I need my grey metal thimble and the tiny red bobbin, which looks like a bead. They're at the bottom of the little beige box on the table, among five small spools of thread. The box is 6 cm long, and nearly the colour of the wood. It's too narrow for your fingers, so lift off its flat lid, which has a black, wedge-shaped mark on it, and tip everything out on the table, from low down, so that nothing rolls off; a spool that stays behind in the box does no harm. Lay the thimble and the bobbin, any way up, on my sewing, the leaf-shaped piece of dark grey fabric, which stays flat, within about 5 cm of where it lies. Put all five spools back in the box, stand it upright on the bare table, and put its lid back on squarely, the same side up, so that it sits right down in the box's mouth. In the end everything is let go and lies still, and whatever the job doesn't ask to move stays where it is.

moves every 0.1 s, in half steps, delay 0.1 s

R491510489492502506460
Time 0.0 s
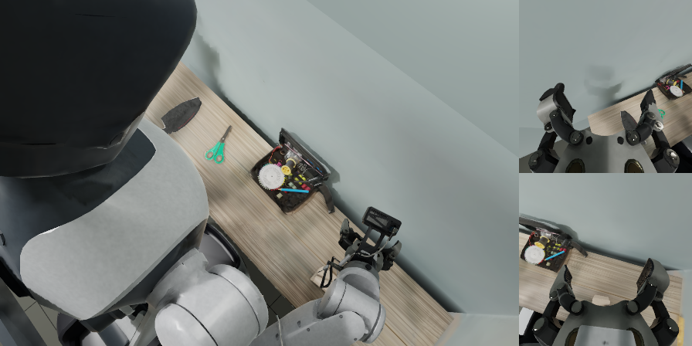C570 R565700288539559570588499453121e476688210 L430661428589527537538500408121e368684338

R483518477481504513460
R469528462468506522469
R460536455461506527489
R454540447453508530500e571468443
R447546439446510535500e628406380
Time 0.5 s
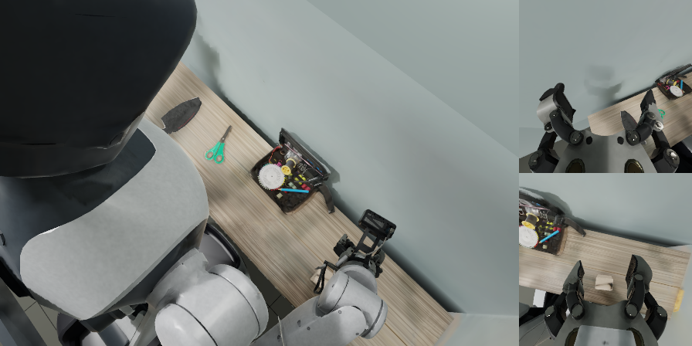C570 R556710276525587543582505443079e490679201 L430661428589527537538500408121e368684338

R446550432443506535500
R449554421437502536500
R461552435447502531500e655360465
R476550448455500522500
R488564468475500510500
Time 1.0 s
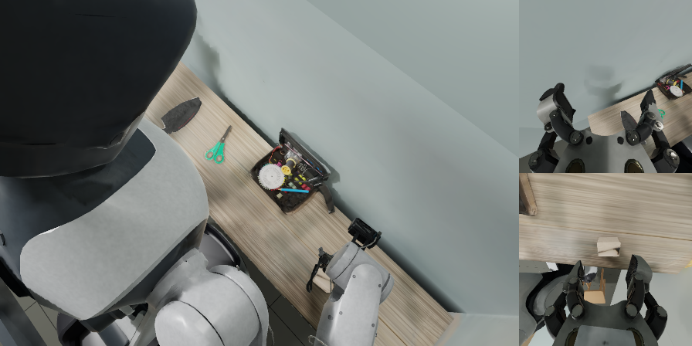C570 R545723263500600503578502437079e517656187 L430661428589527537538500408121e368684338

R495574485492498503500e529476506
R494548492e516482500
R498516490
hold
hold
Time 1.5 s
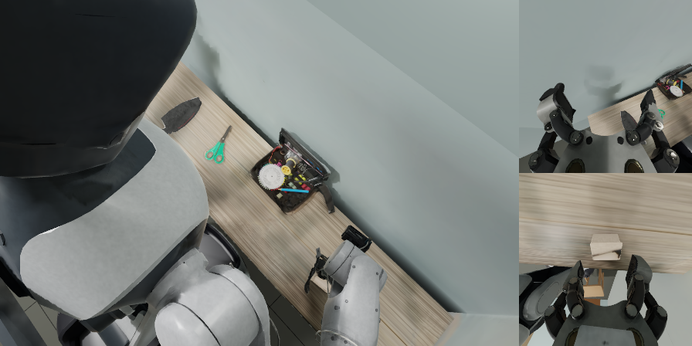C570 R544731261499600501578502438079e523652188 L430661428589527537538500408121e368684338

hold
hold
R500504500
R500510500
R500512500e519476503
R499514502e526468504
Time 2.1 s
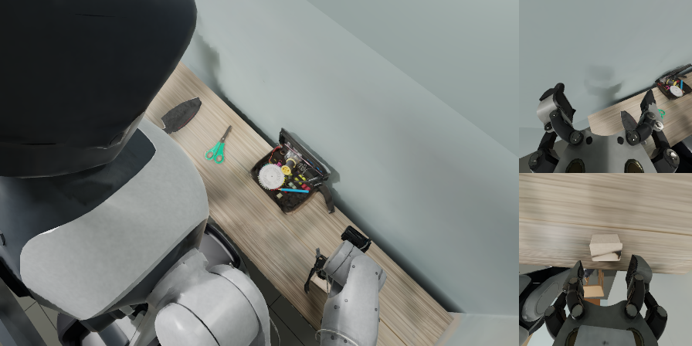C570 R544732262499600502578502438079e523652189 L430661428589527537538500408121e368684338

R501512496
R500512497
R500510500500502500500
R500512500e515484505
R499512502e516482506
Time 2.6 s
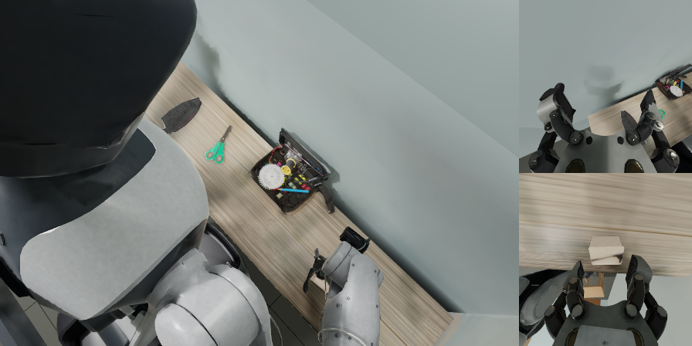C570 R544735262499600502578502437079e526649189 L430661428589527537538500408121e368684338

R503512497
R503512500
R502512501
R499508502500500500473
R499504502500500500473e509490502
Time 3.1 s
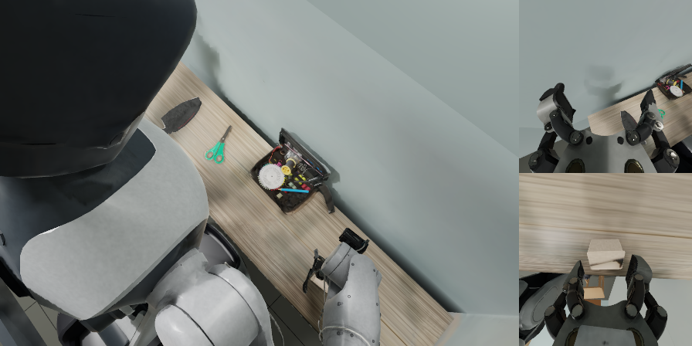C570 R544738261499600501578501437070e528648190 L430661428589527537538500408121e368684338

R499502502500500500483e509488502
R500502500500498500489
R498502499500500500489
R498500499500500500489
R500490500
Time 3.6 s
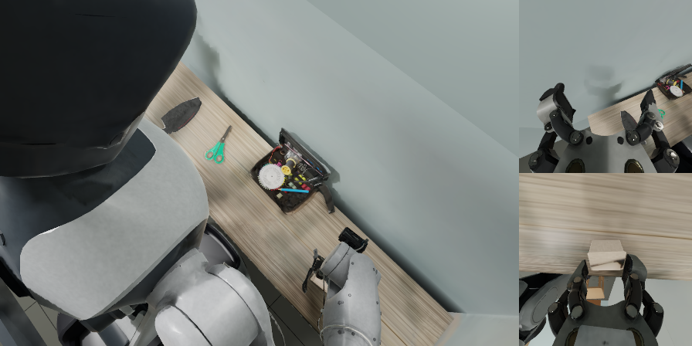C570 R544738262499600501578501437065e529645190 L430661428589527537538500408121e368684338

R500478500
R529472488501496498490
R556474475501492498490
R595486455497488497490
R611496445496484499490
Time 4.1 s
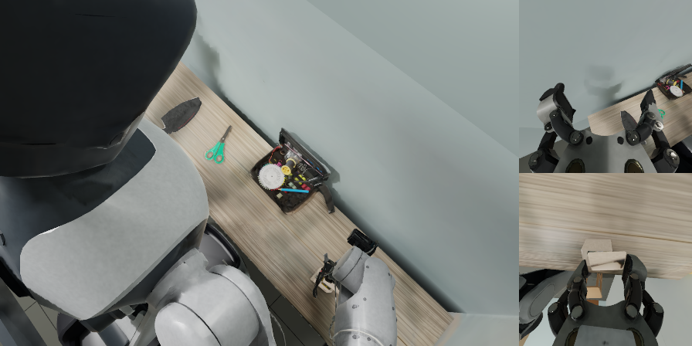C570 R554733258498600502582502442065e532638190 L430661428589527537538500408121e368684338

R619500442497486497490
R618498446500486497490
R620498448500486497490
R625496444497486497490e565402575
R606512470504490498490e587382604
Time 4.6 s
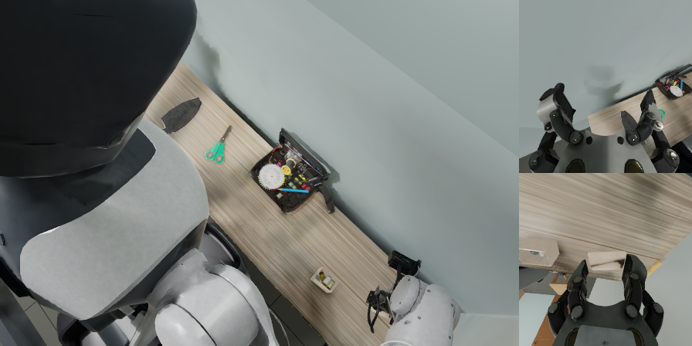C570 R580734244499600500589501454065e535634193 L430661428589527537538500408121e368684338

R616520461504486498490e603362632
R607544456500490497490e607370646
R585566466500494497490e609382658
R562562477500494497490e605384657
R550548485500496494490e597384650
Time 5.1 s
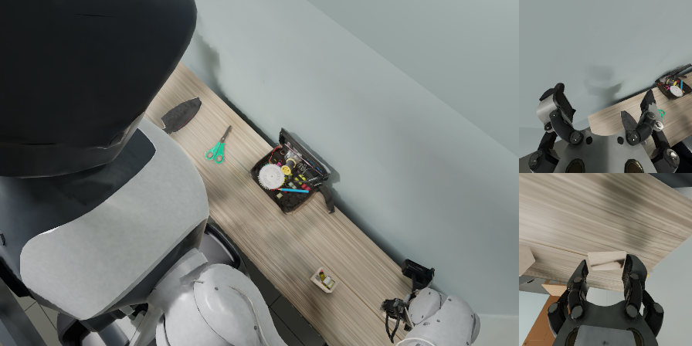C570 R589743241497600501591504458065e540637199 L430661428589527537538500408121e368684338

R543534487498496493490e590384644
R539524486498498493490e581390636
R537508485498498493490e571396623
R500500500500500500490
R500500500
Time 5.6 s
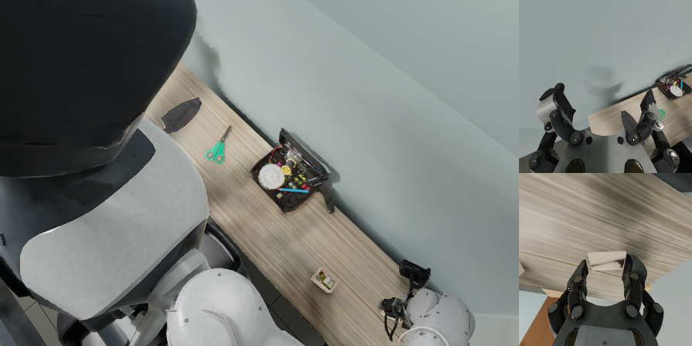C570 R590748241496600502591504460065e544635204 L430661428589527537538500408121e368684338

R496496499
R500490503
R503492503
R503496503
hold
